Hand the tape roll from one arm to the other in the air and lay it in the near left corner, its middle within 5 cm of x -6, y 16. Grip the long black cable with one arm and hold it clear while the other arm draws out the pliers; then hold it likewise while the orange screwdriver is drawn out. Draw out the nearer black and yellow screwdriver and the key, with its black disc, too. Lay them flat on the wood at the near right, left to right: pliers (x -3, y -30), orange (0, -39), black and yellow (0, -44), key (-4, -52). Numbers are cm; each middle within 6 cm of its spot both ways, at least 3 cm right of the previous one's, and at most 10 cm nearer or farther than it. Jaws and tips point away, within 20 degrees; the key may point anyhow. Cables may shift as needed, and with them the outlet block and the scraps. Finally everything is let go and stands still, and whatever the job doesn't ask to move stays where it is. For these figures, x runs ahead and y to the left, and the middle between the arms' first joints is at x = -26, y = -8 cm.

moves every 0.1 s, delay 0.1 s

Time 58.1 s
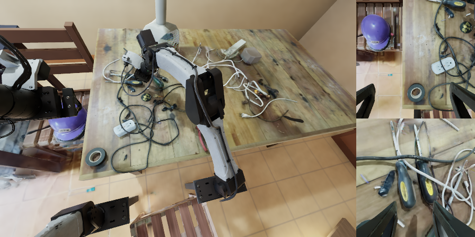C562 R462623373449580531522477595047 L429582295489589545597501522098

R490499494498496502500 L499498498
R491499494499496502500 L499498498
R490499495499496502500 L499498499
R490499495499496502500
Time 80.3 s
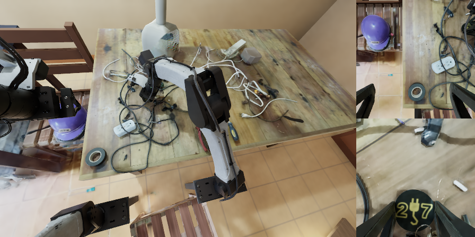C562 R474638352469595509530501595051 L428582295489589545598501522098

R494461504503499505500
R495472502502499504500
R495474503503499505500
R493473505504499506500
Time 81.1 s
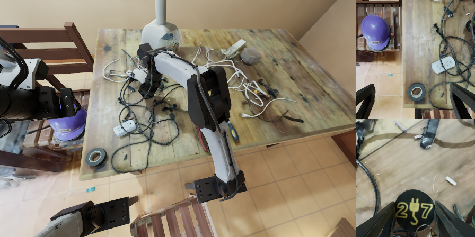C562 R474632352469595509530501595051 L428582295489589545598501522098

R496487502502499504500
R499498500
R500504500
R501506500
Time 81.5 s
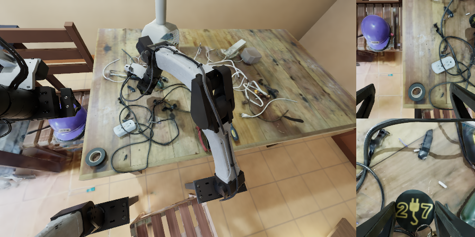C562 R472626353465593511530500595051 L428582295489589545598501522098

R501506500
R501506500
R502507500
R502507499
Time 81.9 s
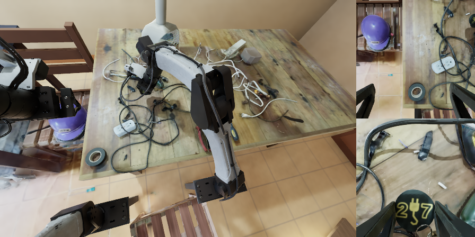C562 R472626353464593512530499595051 L428582295489589545598501522098

R502506499
R501504499
R500503500
R500503499
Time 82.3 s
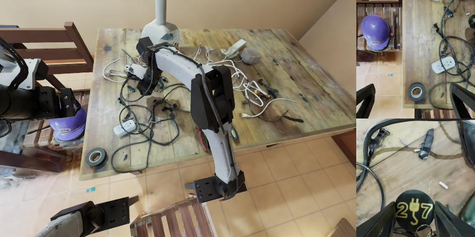C562 R472627353465593511530500596051 L428582295489589545598501522098

R518489491499501499500
R536476483
R547473481500504499500
R548468488503507502500
R544475493504509503500
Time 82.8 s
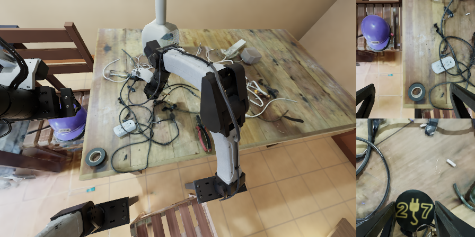C562 R483625347468594508532502595051 L428582295489589545598501522098

R528487496503506502500
R527495496502507501500
R530497496502508501500
R540496493502510501500
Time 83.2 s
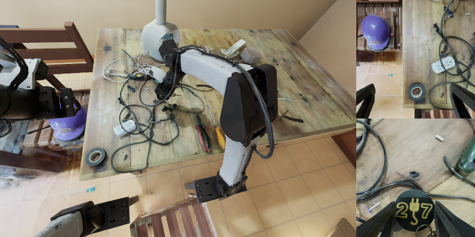C562 R495623344468594512538502592051 L428582295489589545598501522098

R532490498503509501500
R532489500504510502500
R533492498504510502500
R540497493502511501500
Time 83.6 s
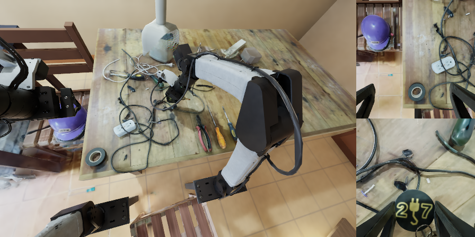C562 R506622341469594515546501589051 L428582295489589545598501522098

R532495496502510501500
R532494498503510501500
R533495496503510501500
R540497493502511500500
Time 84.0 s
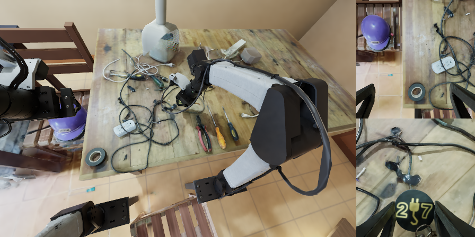C562 R518623339470594518554501584051 L428582295489589545598501522098

R533495496502509500500
R532495497502509500500
R534497495502508500500
R541499491501509500500
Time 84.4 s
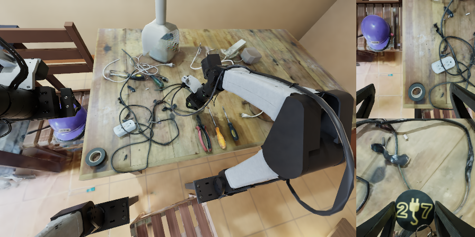C562 R530623336472594522563501578051 L428582295489589545598501522098

R533497493501507500500
R531496494502507500500
R533497492502507501500
R539499489501508501500
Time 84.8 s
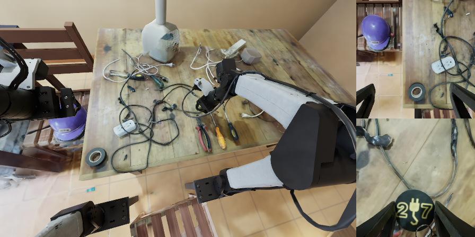C562 R542623334475594525570500571051 L428582295489589545598501522098

R533499492501507500500
R530498492501506500500
R531499491501506500500
R539500489500508500500
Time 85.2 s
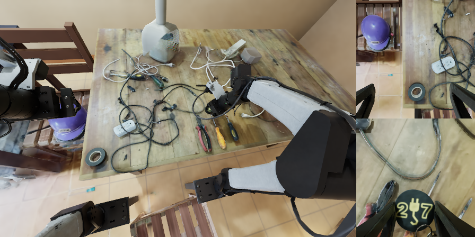C562 R554624331477593527577500564051 L428582295489589545598501522098

R532499491500506500500
R530499490500505500500
R531500487500505501500
R537501485499507501500
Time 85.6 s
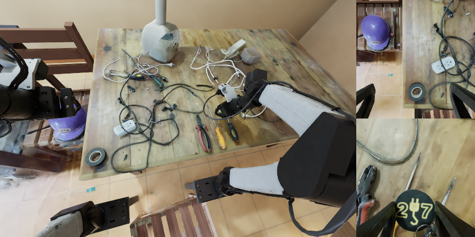C562 R566624329480593530582499557051 L428582295489589545598501522098

R530500487499506501500
R528500488499505501500
R529501487499506501500
R536502486499507501500
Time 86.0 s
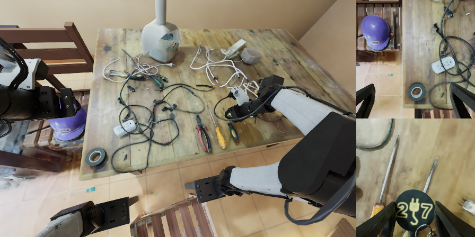C562 R578625326483593533587499549051 L428582295489589545598501522098

R529502488498506501500
R527504489498505502500
R530506490498506502500
R536506490498507502500
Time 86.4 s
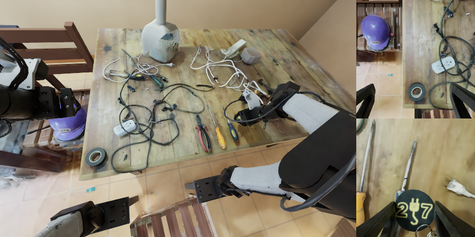C562 R589625322487593534591498541051 L428582295489589545598501522098

R532513493499506501500
R521517498500503501500
R511518501
R504519501
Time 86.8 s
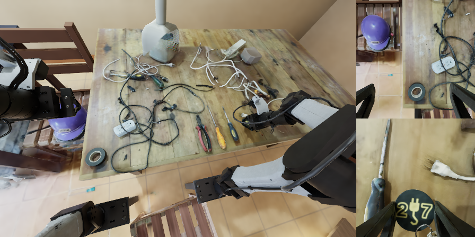C562 R599629320489593534594499533051 L428582295489589545598501522098

R501519500
R500518500
R500516500
R500515500
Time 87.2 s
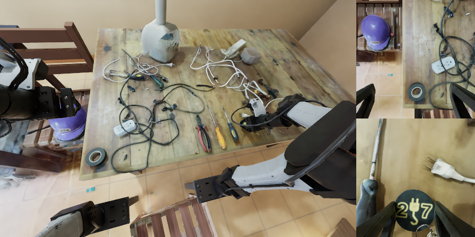C562 R600634320489593534594499534051 L428582295489589545598501522098

R500514500
R499514499
R499514498
R499511498
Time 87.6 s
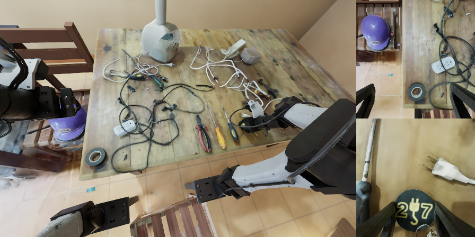C562 R600637320489593535594498534051 L428582295489589545598501522098

R499508498499501502514
R498506498499501502513
R498505498499501502509
R498505497498501503500
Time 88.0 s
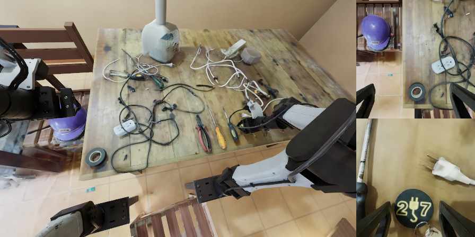C562 R600639320489593535594498534063 L428582295489589545598501522098

R498505497498501503500
R498504497498501503500
R498503498
R498501499
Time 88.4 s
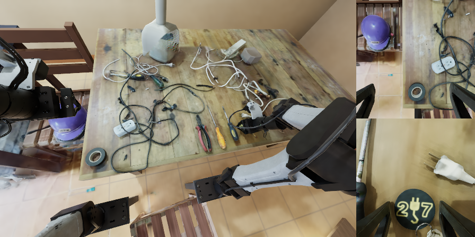C562 R600640320488593535594499534063 L428582295489589545598501522098

hold
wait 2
R500492500
R500484500
R500462500
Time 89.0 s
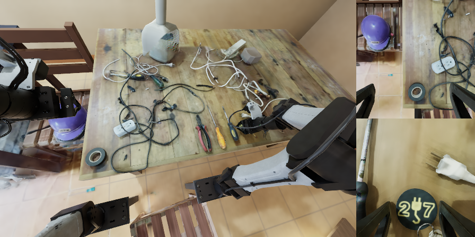C562 R599640320487593534594501534063 L428582295489589545598501522098

R502442502
R495424502503501498505
R485419499503502498505
R465424493502503501512
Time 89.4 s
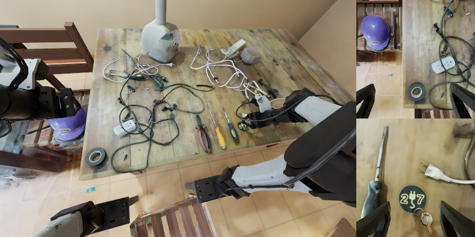C562 R601624321489593536594499533065 L428582295489589545598501522098

R451429492501504503510
R445431491501506504514
R446430491502508503510
R452433491502509502513
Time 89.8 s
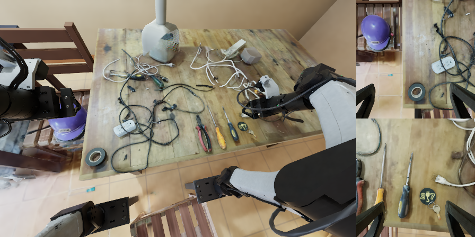C562 R587601322487591540595499533081 L428582295489589545598501522098

R457438491501510502508
R467450491500510501509
R474459491500510500506
R484471491500509499505
